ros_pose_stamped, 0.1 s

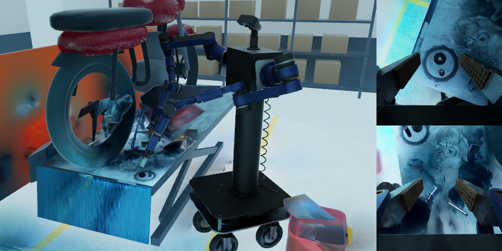R 480 -166 118, 33 28 -90, 64 -77 0, 57. L 599 53 84, 41 -16 -90, -36 -93 0, 69. Camera 939 1675 891, -32 -88 -34, -94 34 0
right_pose: {position: {x: 0.4801, y: -0.1657, z: 0.1184}, orientation: {x: -0.917, y: -0.331, z: -0.209, w: 0.076}}
right_gripper: {position: 0.0575}
left_pose: {position: {x: 0.5994, y: 0.0525, z: 0.0844}, orientation: {x: 0.957, y: -0.181, z: 0.223, w: 0.040}}
left_gripper: {position: 0.0688}

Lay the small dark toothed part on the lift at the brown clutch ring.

finished: true
